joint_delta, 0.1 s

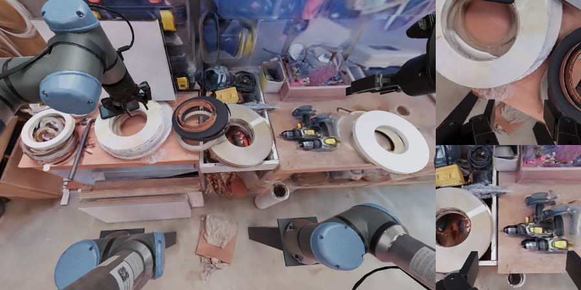R joints -73 -53 -113 -76 82 14, 369 -413 465, 48 -1 -88, 0 -100 1, 88. L joints -87 -81 -109 -75 91 -26, 443 235 317, 9 1 -100, 47 -88 3, 53. Camera 72 1 808, 42 -5 -91, -6 -100 3

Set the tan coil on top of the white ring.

L447396544490477362499
